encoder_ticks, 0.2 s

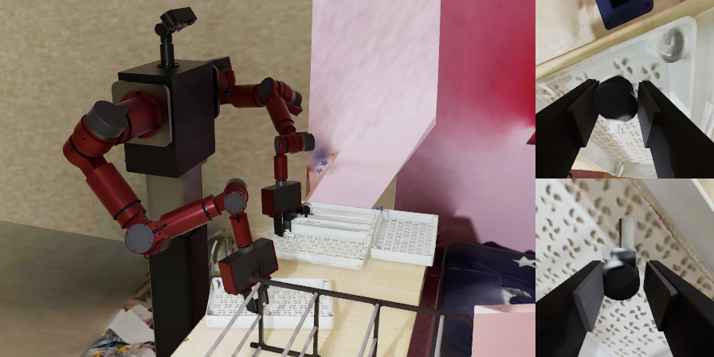R joints 137 -80 65 75 24 -104 -132, 466 -447 33, 20 1 -98, -43 -90 -10, 34. L joints -12 116 56 -46 31 -51 -29, 389 -10 34, 9 -14 -99, 34 93 -10, 33. Camera 938 -1681 851, -32 88 -34, 94 34 0
3609,1135,2783,2897,2317,870,544,34,1910,3367,2686,1519,2401,1470,1713,33

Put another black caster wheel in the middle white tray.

3607,1134,2781,2894,2316,876,543,29,1914,3368,2688,1521,2401,1471,1714,26
